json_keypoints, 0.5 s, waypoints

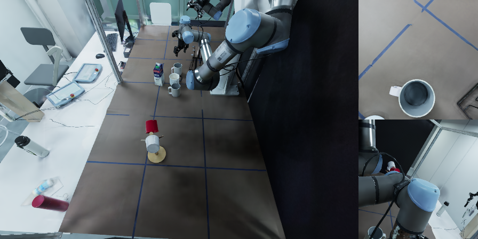R 332 -231 511, 49 83 -26, 80 -31 52, 88. L 412 -151 220, 11 -17 -98, -76 -65 3, 87. Camera 377 1132 1020, 2 -57 -82, -100 -4 1
{"right": {"points": [273.1, -330.5, 542.4, 289.5, -214.1, 483.5, 375.3, -247.9, 539.0]}, "left": {"points": [398.4, -129.9, 337.5, 370.9, -185.8, 221.8, 452.2, -115.9, 218.4]}}

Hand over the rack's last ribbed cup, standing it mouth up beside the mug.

{"done": true}
